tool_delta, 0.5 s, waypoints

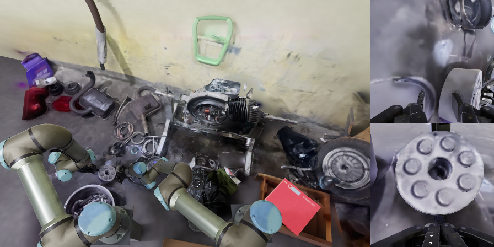R -491 1532 482, -71 71 6, 8 0 100, 0. L -629 1463 497, 46 89 5, 88 -46 8, 42. Camera 1547, 0 85 52, 100 0 0

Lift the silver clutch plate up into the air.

R500500500500500500499 L498506501496500500501
